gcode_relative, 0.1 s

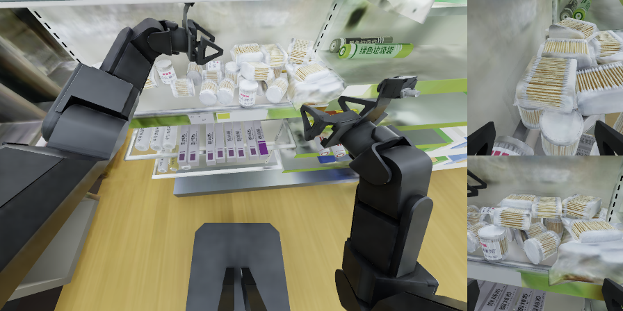R 478 -183 123, 95 29 -8, 29 -96 0, 99. L 743 84 135, 37 -89 -26, -93 -38 -4, 80. Base. Camera 218 24 343, 50 0 -87, 0 -100 0

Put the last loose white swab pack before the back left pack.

T2 G91 G1 X9.8 Y-13.5 Z0.9 A0.4 B0.3 C-1.0 S80.9
